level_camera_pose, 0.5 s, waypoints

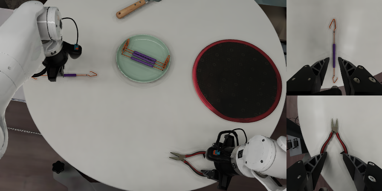R 224 851 121, -33 94 8, 24 0 97, 48. L -225 829 405, 0 100 0, 4 0 -100, 25. Camera 865, 4 93 36, 100 -5 0
R556713280467594508524500597048 L444707351500600500504500400025

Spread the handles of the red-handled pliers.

R556713281467594508524500597053 L444712351500600500503500400026
